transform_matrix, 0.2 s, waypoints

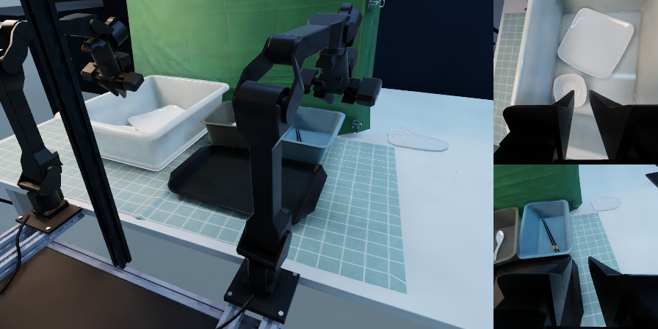R 381 -362 257, 62 -10 -78, -17 -99 -1, 26. L 362 332 201, 38 18 -91, 12 -98 -14, 22. Camera -384 -429 533, 78 33 -53, 38 -92 -1
right matrix: 0.764 -0.168 0.623 0.381 -0.139 -0.986 -0.096 -0.362 0.630 -0.014 -0.777 0.257; gripper: 0.026
left matrix: 0.918 0.117 0.378 0.362 0.053 -0.983 0.176 0.332 0.393 -0.142 -0.909 0.201; gripper: 0.022

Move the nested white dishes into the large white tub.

done
